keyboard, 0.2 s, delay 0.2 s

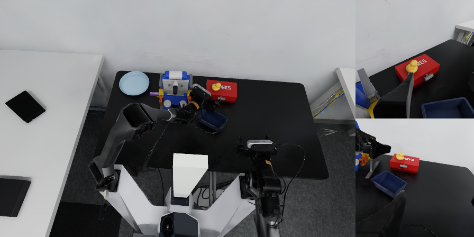R 330 759 305, 8 34 94, 99 -14 -3, 100. L 174 792 542, 66 32 68, 72 -1 -69, 91. Camera 988, 2 89 46, 100 -2 0

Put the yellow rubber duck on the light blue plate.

L> d11 f7 w23 q2 x1
